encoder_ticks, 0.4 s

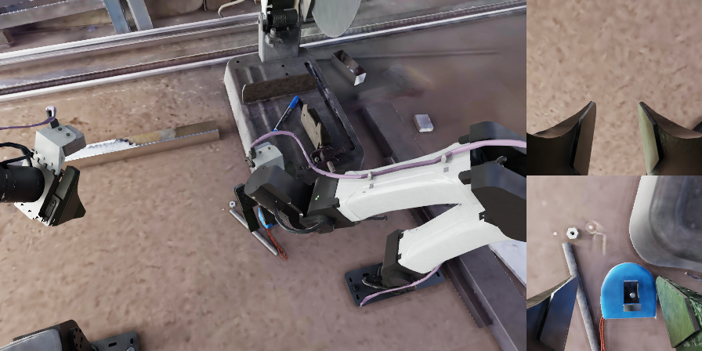R joints 58 78 31 -3 29 32, 218 -90 48, 71 22 -67, 27 -96 -3, 84. L joints 3 70 62 -61 27 47, 249 270 166, 35 -44 -83, -76 -65 2, 44. Camera -125 5 717, 52 -14 -84, -26 -97 0
2705,2931,2406,2009,2381,2410,84,2086,2845,2757,1359,2360,2588,44

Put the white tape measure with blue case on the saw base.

2694,2958,2377,2013,2359,2406,84,2086,2845,2757,1359,2360,2588,44
